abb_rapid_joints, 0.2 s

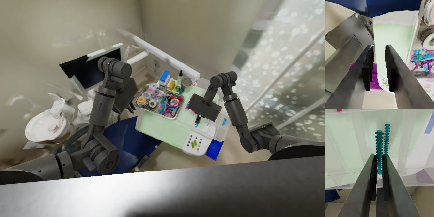R joints 123 -81 -95 -82 16 123 62, 438 -243 42, -16 13 -98, -61 -79 0, 6. L joints 44 117 -82 -75 11 128 -97, 479 132 159, -9 -15 -98, 86 -50 0, 13. Torso joints 361. Base. Head -5 58. Camera 64 -6 816, 53 -4 -85, -8 -100 -1
T_ROB_R: MoveAbsJ [123.3,-80.8,-95.1,-82.4,15.8,123.4,61.7], vmax, fine, tool0;
T_ROB_R: g_MoveTo 5.9;
T_ROB_L: MoveAbsJ [44.2,117.4,-82.3,-74.7,10.5,127.5,-97.0], vmax, fine, tool0;
T_ROB_L: g_MoveTo 13.5;
Set_torso [360.7];
Set_base [0.0,0.0,0.0];
Set_head [-4.9,58.0];

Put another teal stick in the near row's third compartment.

T_ROB_R: MoveAbsJ [122.5,-80.6,-95.2,-81.2,15.7,121.4,61.4], vmax, fine, tool0;
T_ROB_R: g_MoveTo 4.5;
T_ROB_L: g_MoveTo 12.5;
Set_head [-4.8,57.8];
